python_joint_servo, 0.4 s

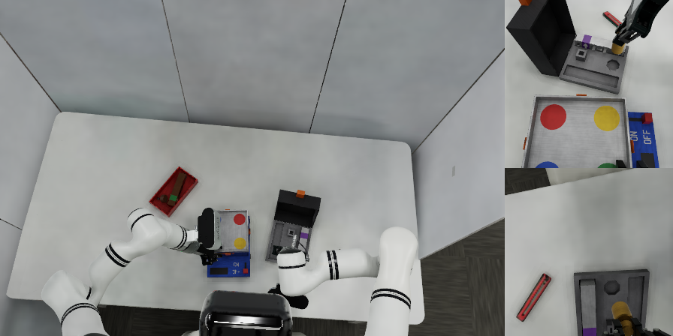R joints 63 93 -150 -110 -133 -89 108, 296 -113 104, 30 -5 -95, 16 99 0, 15. L joints -28 -101 108 99 122 86 -139, 282 85 107, 4 -41 -91, -100 -8 -1, 17. Camera 53 -22 1323, 37 2 -93, 6 -100 0
right.servo_j([1.097, 1.630, -2.622, -1.928, -2.330, -1.552, 1.882])
right.gripper.move(0.015)
left.servo_j([-0.495, -1.771, 1.883, 1.726, 2.125, 1.499, -2.426])
left.gripper.move(0.017)

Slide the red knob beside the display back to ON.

right.gripper.move(0.003)
left.servo_j([-0.431, -1.725, 1.843, 1.858, 2.085, 1.529, -2.444])
left.gripper.move(0.016)
